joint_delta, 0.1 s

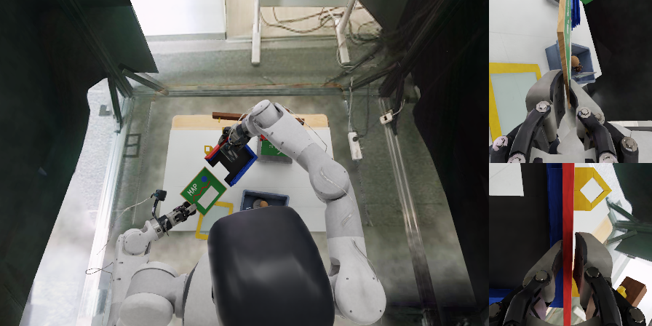R joints 0 -90 -23 -37 -88 -43 -46, 538 113 238, -4 70 -72, 53 62 57, 9. L joints 129 -66 -105 -114 0 -28 -51, 301 219 172, 58 -77 -26, -28 -49 83, 3. Camera 29 17 1239, 39 1 -92, 0 -100 -1

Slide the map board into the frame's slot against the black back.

R500500500500500500500491 L487503501491501504495497
